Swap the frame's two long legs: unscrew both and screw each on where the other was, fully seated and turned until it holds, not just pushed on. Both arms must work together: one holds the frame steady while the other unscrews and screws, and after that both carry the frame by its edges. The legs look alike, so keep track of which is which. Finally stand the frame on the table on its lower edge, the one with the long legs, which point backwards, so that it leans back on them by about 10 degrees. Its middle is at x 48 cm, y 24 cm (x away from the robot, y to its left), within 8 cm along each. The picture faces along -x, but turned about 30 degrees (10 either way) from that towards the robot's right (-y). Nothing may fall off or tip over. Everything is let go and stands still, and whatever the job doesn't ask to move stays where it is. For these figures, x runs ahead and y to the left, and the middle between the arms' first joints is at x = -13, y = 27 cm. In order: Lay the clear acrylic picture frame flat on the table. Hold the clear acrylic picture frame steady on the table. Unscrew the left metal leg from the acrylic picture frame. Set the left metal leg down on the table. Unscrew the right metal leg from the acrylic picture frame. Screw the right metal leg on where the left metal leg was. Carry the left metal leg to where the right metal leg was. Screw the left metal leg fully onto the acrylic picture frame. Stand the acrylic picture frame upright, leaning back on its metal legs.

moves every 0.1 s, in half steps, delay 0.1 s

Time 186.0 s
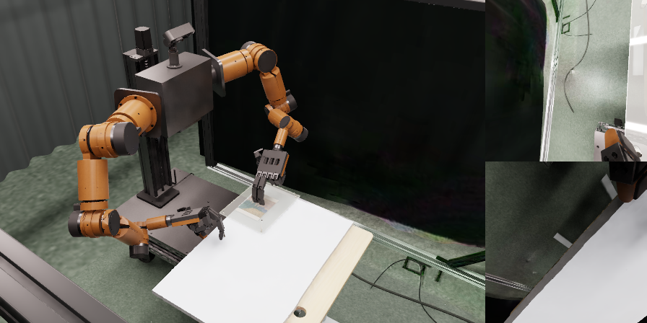C534 R465832593535591476426542551071e375772548 L532829685516591539525534410151e543783787

hold
hold
R502500499
hold
R502500499
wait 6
R497498499
R494494502
R497482502
R498472501
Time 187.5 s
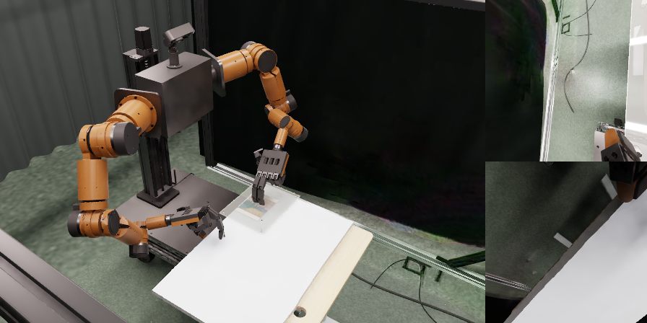C534 R464831593535591476425543551071e374772548 L532829685516591539525534410151e543783787

R504476502507512503500
R508486504512526507500
R512490511514528510500
R516492516516528509500
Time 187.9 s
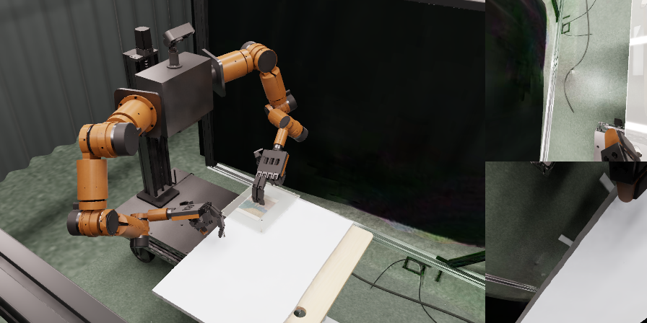C534 R466826593529593477431537563071e373773550 L532829685516591539525534410151e543783787

R517494518514528507500
R519498521513528508500
R513498515508516504500
R513500515507514503500
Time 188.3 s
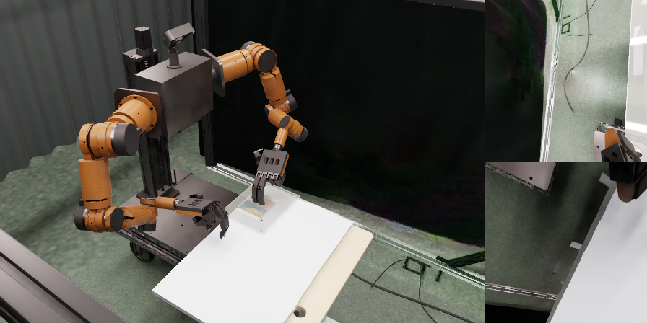C534 R469826596519596480444527578071e374779562 L532829685516591539525534410151e543783787

R516502513508518504500
R517500518511518505500
R515502514508518504500
R512502514508516504500
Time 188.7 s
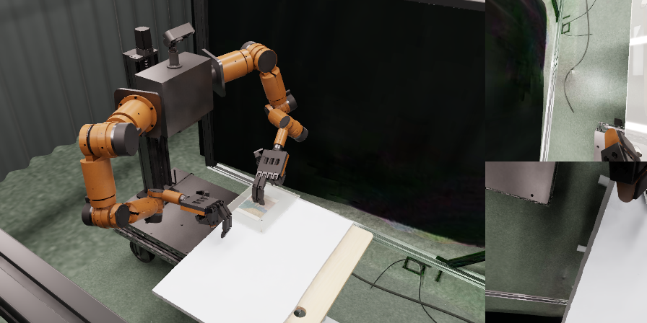C534 R472826599513598484454521586071e377782571 L532829685516591539525534410151e543783787

R512502514507512503500
R512502511507512503500e525506529
R507502507504508502500e520502518
R508500509503506501500
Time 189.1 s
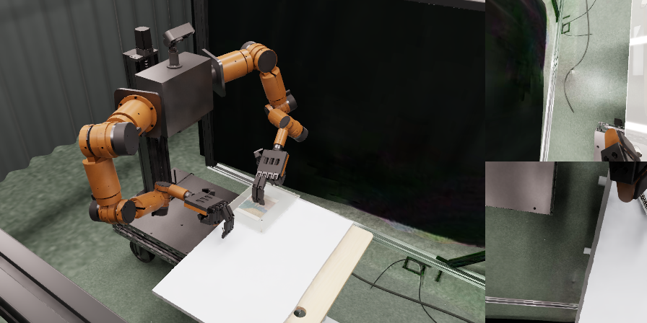C534 R474827601509599487462515591071e381784579 L532829685516591539525534410151e543783787

R507502507504510502500
R507502507505510504500
R506504508505510504500
R504502507504508502500
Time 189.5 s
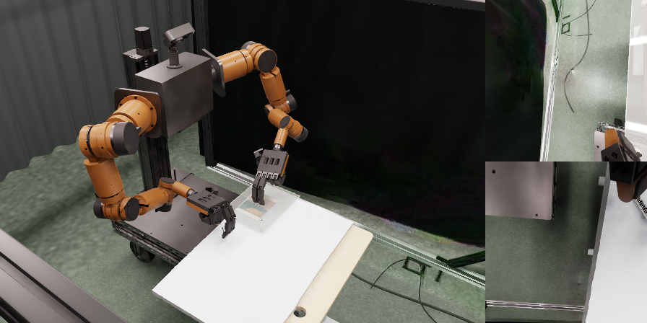C534 R476827602506599489468512594071e384785583 L532829685516591539525534410151e543783787

R506502506503506501500
R505502504503506501500
R503502505503506501500e521498505
R502502503e523498502
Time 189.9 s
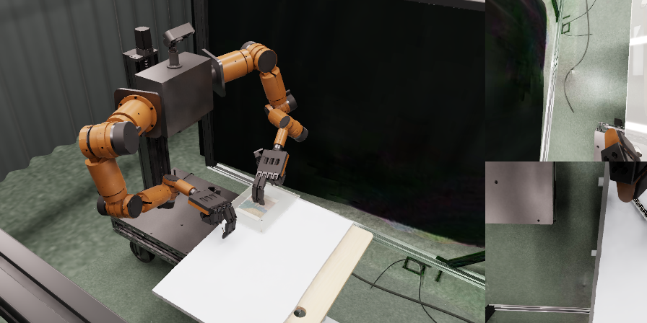C534 R476828603504600492474509596071e386785587 L532829685516591539525534410151e543783787

R505502504501502502500
R504504502502504503500
R504502502501504502500
R502502503503504501500
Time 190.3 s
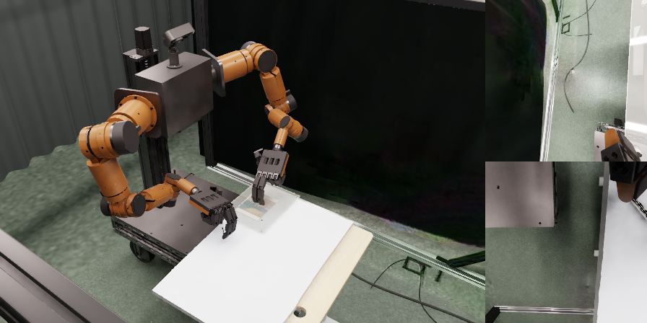C534 R477829604503600493476508597071e389784588 L532829685516591539525534410151e543783787

R502502503503504501500
R503502501501504502500e519496504
R504504502501504502500e523496502
R505502504502504499500
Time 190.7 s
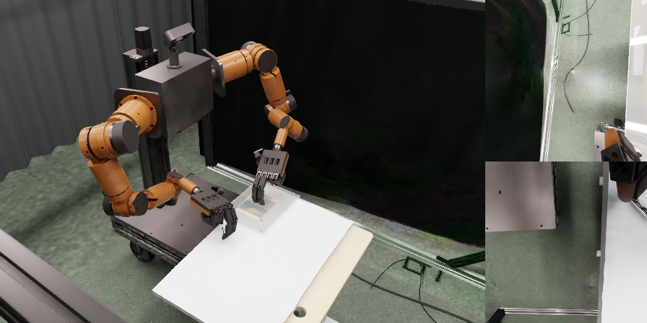C534 R477830604501600494479506598071e391784590 L532829685516591539525534410151e543783787

R502502503503504501500
R502502503
hold
hold
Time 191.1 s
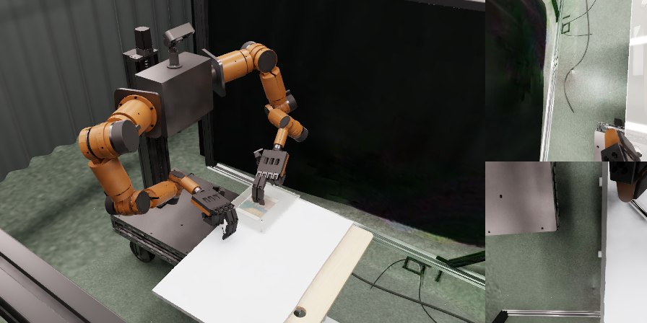C534 R478830605501600495481505598071e393784591 L532829685516591539525534410151e543783787

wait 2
R502502499500498500509
R502504499500494500509
R502502499
R502502499
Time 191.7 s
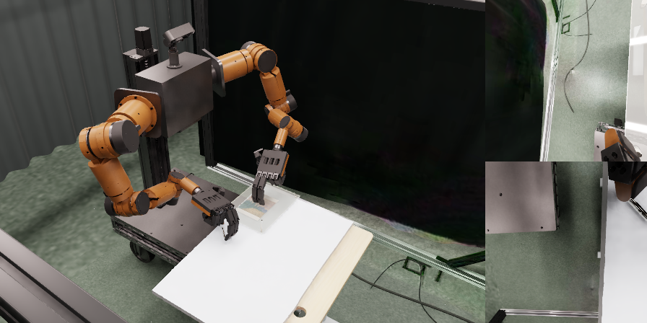C534 R478830605501600495479505598080e393784590 L532829685516591539525534410151e543783787

R502504499
R502506499e516496492
R500506500e518496490
R503502501
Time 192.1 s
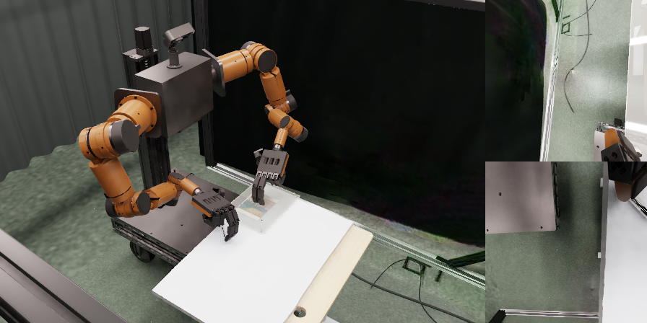C534 R478831604501600495479505598080e394784589 L532829685516591539525534410151e543783787

R503504501
R502506499
R502504499
hold
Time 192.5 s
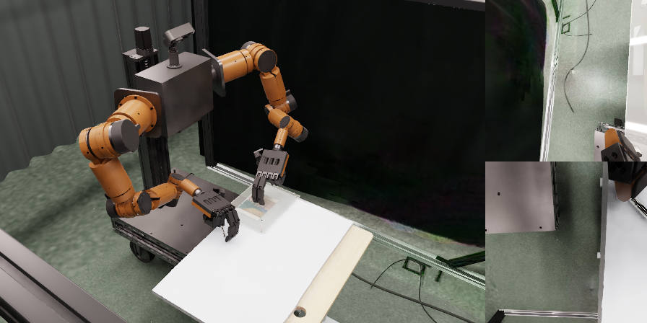C534 R479832604501600495479505598080e395783589 L532829685516591539525534410151e543783787

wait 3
R500502500
R500504500
R500504500
R498504501
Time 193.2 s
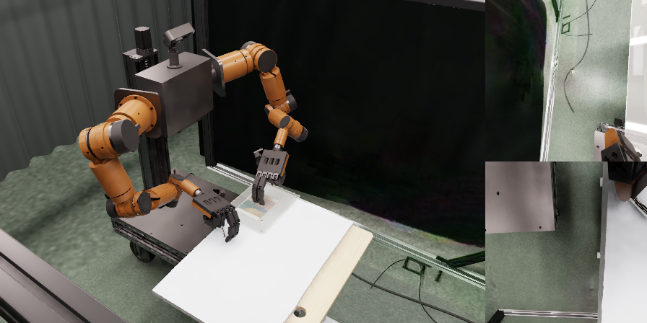C534 R479833604501600495479505598080e395783589 L532829685516591539525534410151e543783787

R498504501
R500504500e511498495
Re514496493
hold
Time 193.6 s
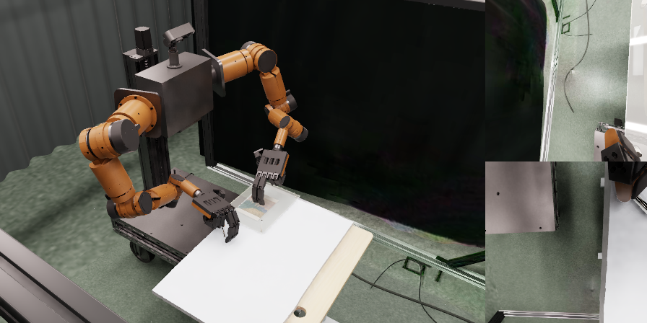C534 R479833605501600496479505598080e396783589 L532829685516591539525534410151e543783787

hold
R498498501
R499498503
hold
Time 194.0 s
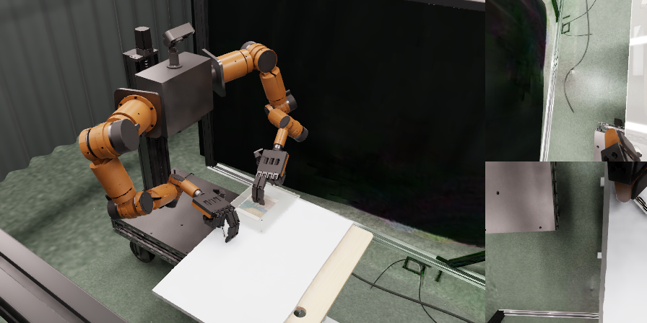C534 R479833605501600495479505598080e397783588 L532829685516591539525534410151e543783787

hold
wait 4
R500502500
hold
R500502500
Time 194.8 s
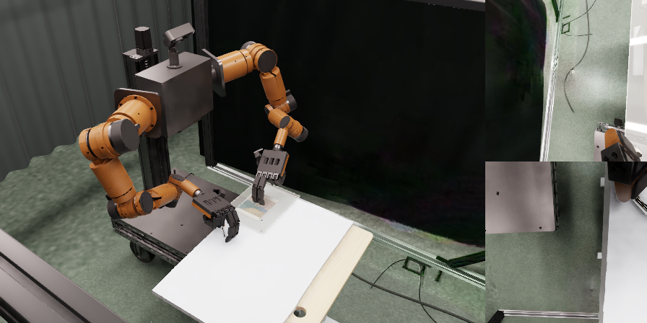C534 R479833605501600495479505598080e397783589 L532829685516591539525534410151e543783787

R500504500
hold
R500500500
hold
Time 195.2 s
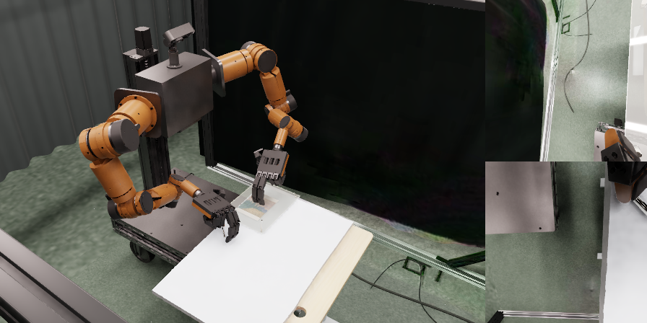C534 R479834605501600495479505598079e397783589 L532829685516591539525534410151e543783787

R500498500
hold
hold
hold
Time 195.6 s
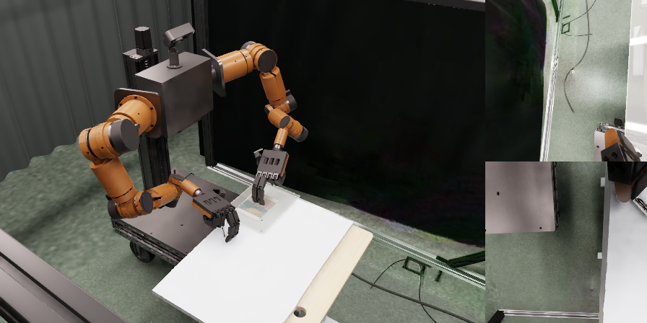C534 R479833605501600495479505598080e397783589 L532829685516591539525534410151e543783787

R500502500
R500504500
hold
hold
hold
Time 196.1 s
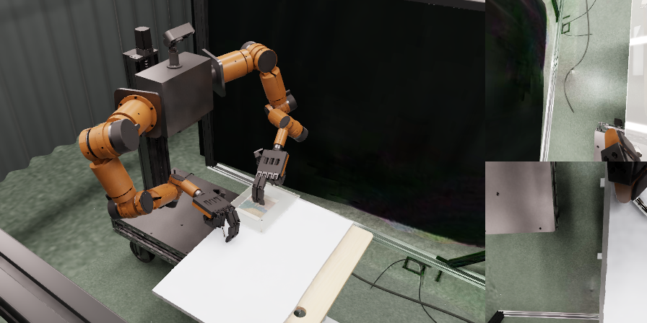C534 R479834605501600495479505598079e397783589 L532829685516591539525534410151e543783787

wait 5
R499500498503500501500
R501500497
R501500497503500501492
R499500496504498502492
R499502498503498501492
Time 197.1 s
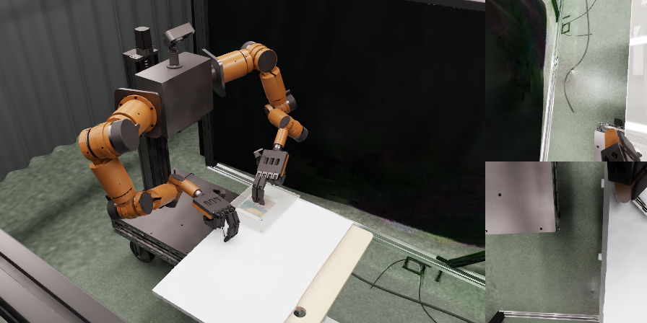C534 R479834605501600497478503598071e396783588 L532829685516591539525534410151e543783787

R499500498502500499493
hold
hold
hold
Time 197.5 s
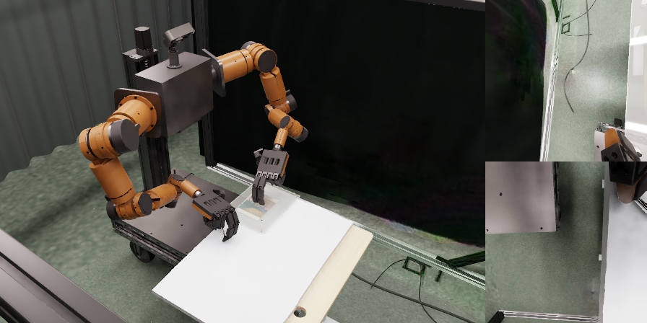C534 R479834604501600498478502598063e396783587 L532829685516591539525534410151e543783787

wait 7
R500502500
hold
R500502500
R500504500
R500500500
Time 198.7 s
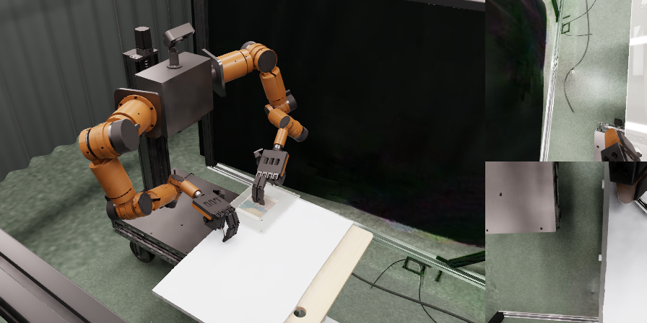C534 R479834604501600498478502598063e396783586 L532829685516591539525534410151e543783787

R500500500
hold
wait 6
R500500500500500500493
R500502500500500500493
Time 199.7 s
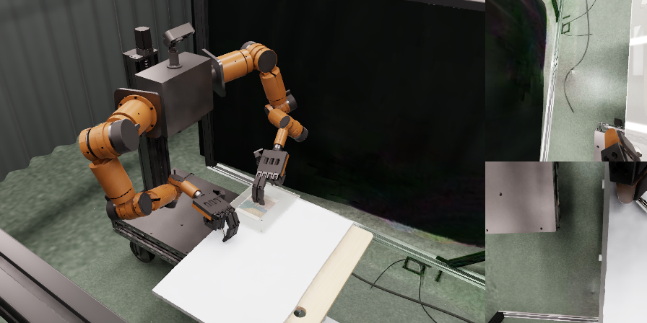C534 R479834604501600498478502598060e396783586 L532829685516591539525534410151e543783787

hold
hold
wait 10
R500500500497500499500
R500502500494500499492
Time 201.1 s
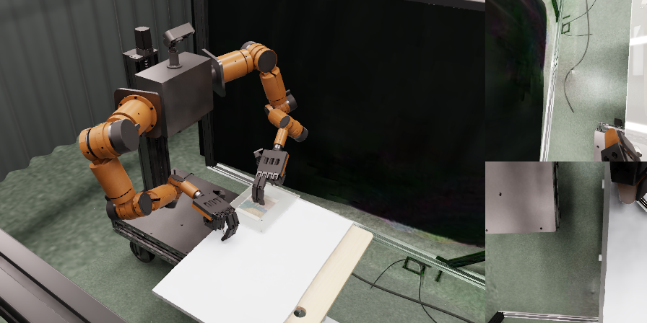C534 R479834604501600498478502598056e396783587 L532829685516591539525534410151e543783787

R500502500494500499492
hold
hold
hold
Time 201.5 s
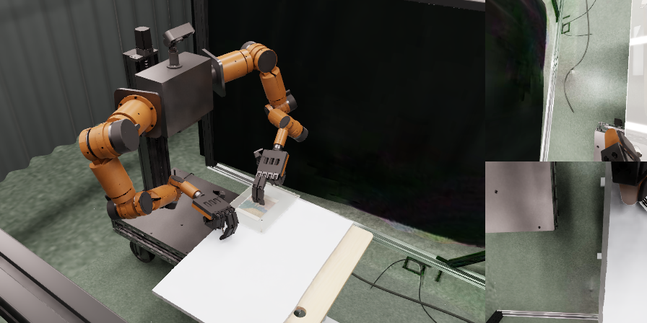C534 R479835604501600495478505597047e396783588 L532829685516591539525534410151e543783787

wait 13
R500500500500500500494
R500500500500500500494
hold
hold
hold
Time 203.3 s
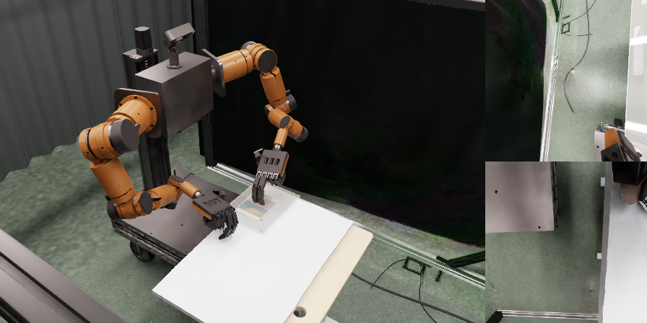C534 R479835604501600495478505597041e396783588 L532829685516591539525534410151e543783787

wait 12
R500498500
hold
R500496500
R500496500
R500496500
R500496500
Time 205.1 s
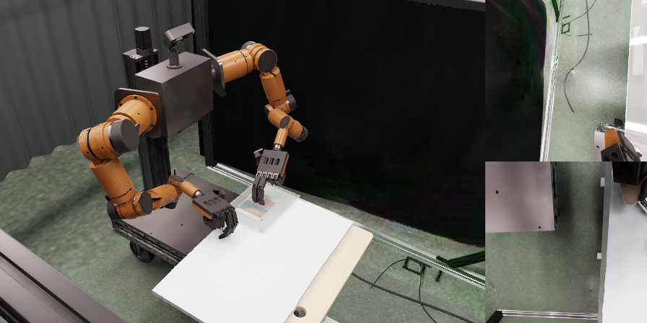C534 R479834604501600495478505597041e397783588 L532829685516591539525534410151e543783787

Re512496497
Re512498497
hold
hold
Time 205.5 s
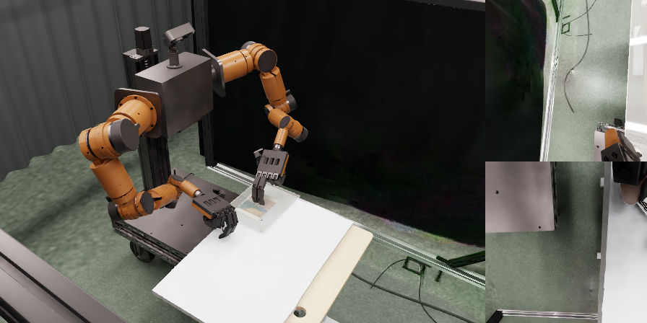C534 R479834604501600495478505597041e398783587 L532829685516591539525534410151e543783787

hold
hold
hold
hold
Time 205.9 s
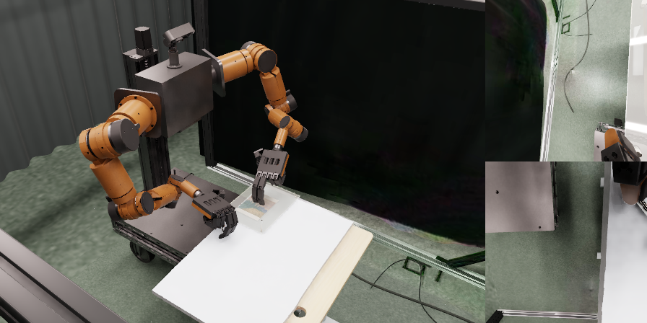C534 R479834604501600495478505597041e398783587 L532829685516591539525534410151e543783787

hold
R500490500
R500480500
R506482494494502492500
R512488489489504483500
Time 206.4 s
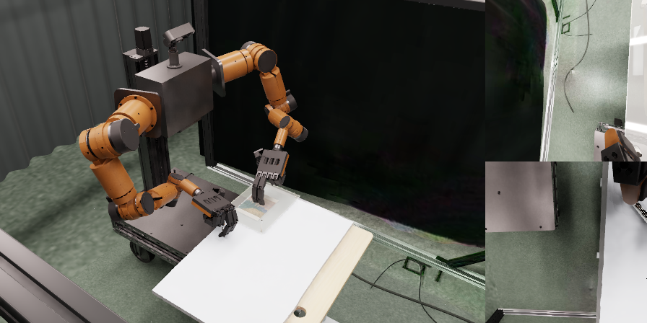C534 R479831604503600494478506597041e398783587 L532829685516591539525534410151e543783787

R512494489490502485500
R510496490493502490500
R509496489494502492500
R506498494
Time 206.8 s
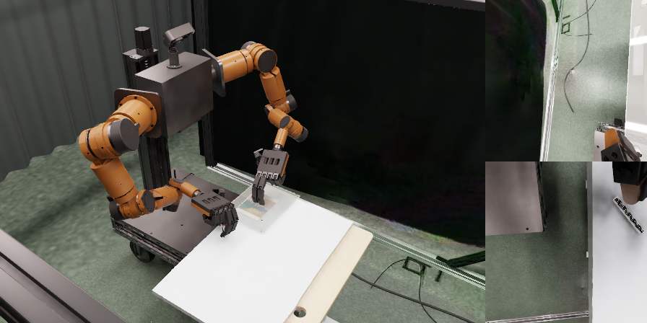C534 R482829601513598488482514597041e399782589 L532829685516591539525534410151e543783787

R506500494498500497500
R507500493497502495500
R507500493494502494500
R507498496497500495500
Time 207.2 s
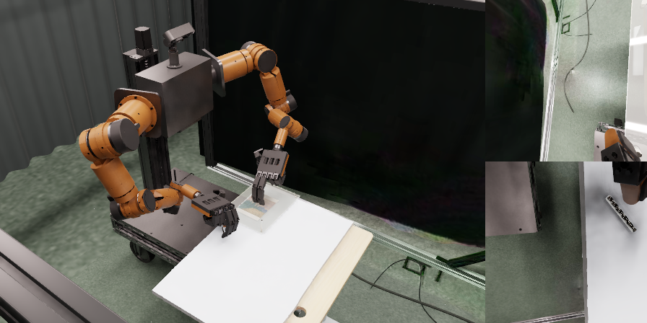C534 R483829600516598485483518597041e399782590 L532829685516591539525534410151e543783787

R507498496497500495500
R506502494
R504504495498500497500
R503504498497502495500
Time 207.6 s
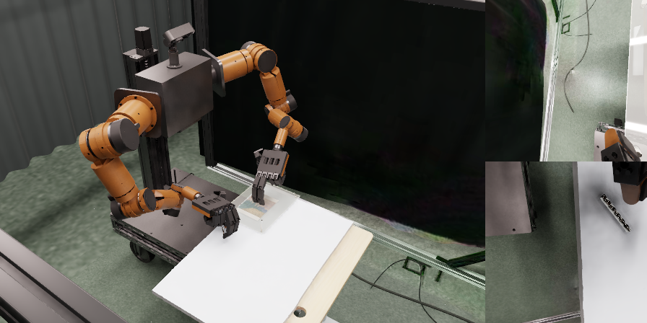C534 R484829599520597483484520597041e400782591 L532829685516591539525534410151e543783787

R503502498e510498508
R503502498498500497500e511498502
R503502498
R502502499498500497500
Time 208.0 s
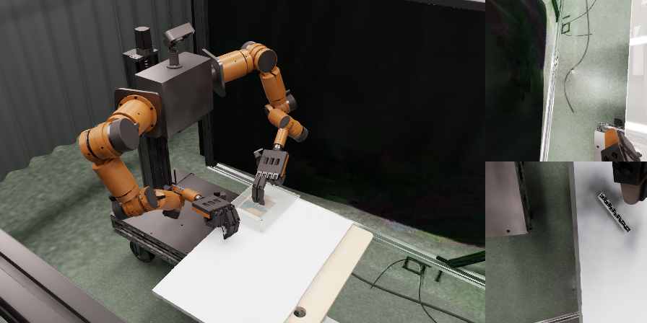C534 R485830598522596481485523596041e401782593 L532829685516591539525534410151e543783787

R503502498
hold
R500502500
R500504500
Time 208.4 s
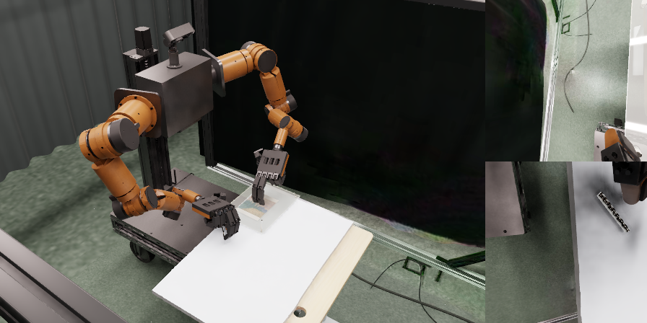C534 R485830598524595480486523596041e401782594 L532829685516591539525534410151e543783787

R500504500
R500504500
R500506500
R500506500
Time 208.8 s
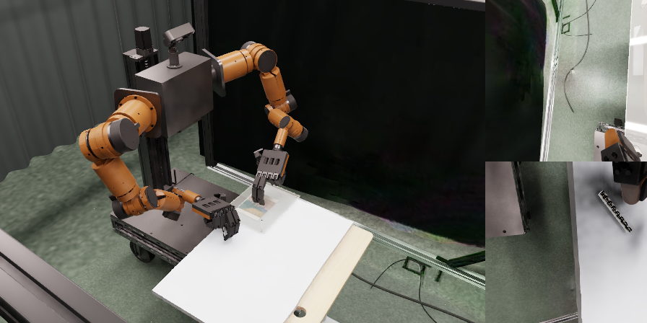C534 R486831598524595480486523596041e401782594 L532829685516591539525534410151e543783787

hold
hold
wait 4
R500502500
hold
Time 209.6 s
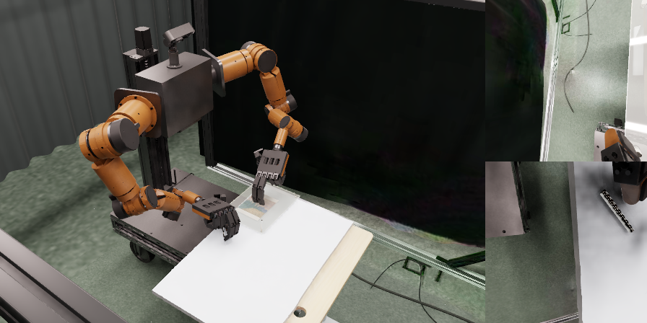C534 R486832598524595480486523596041e401782595 L532829685516591539525534410151e543783787

R500502500
R500504500
R500504500
R500504500
